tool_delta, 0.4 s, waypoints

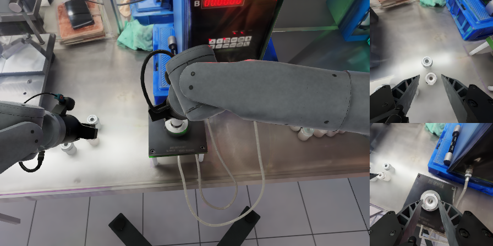R -21 551 342, -16 91 37, 91 -1 41, 30. L -268 637 335, 10 87 48, 98 0 -19, 46. Camera 715, 0 87 49, 100 0 0

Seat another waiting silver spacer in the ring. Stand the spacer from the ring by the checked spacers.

R495499507500500500482 L500501501500500500501
